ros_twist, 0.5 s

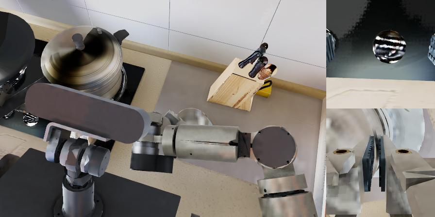R 376 -85 117, 33 -17 -93, -82 43 -37, 5. L 320 447 83, 28 -1 -96, 3 -100 2, 76. Camera 17 -146 999, 43 14 -89, 30 -95 0

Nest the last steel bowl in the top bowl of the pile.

right_twist: {linear: {x: 0.001, y: 0.000, z: -0.006}, angular: {x: 0.00, y: 0.00, z: -0.01}}
right_gripper: {position: 0.020}
left_twist: {linear: {x: 0.000, y: 0.000, z: 0.000}, angular: {x: 0.00, y: 0.00, z: 0.00}}
left_gripper: {position: 0.076}
